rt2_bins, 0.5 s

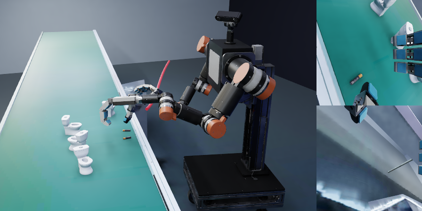R 560 -495 -80, 69 15 -71, -16 99 4, 141, tips -102 -34 149, -164 -200 127, -135 -219 125, -105 -237 123. L 753 361 105, 6 21 -98, 94 31 12, 61, tips -101 58 140, -111 134 142, -82 147 140, -53 160 135. Base. Head 46 40. Camera 756 2142 840, -11 -93 -34, -99 12 0

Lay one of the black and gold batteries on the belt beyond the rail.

0 128 128 128 128 128 128 1 128 128 128 128 128 128 128 128 128 128 128 128 91 123 80 90 122 140 151 128 128 128 128 127 128 128 127 128 128 127 128 128 128 129 128 128
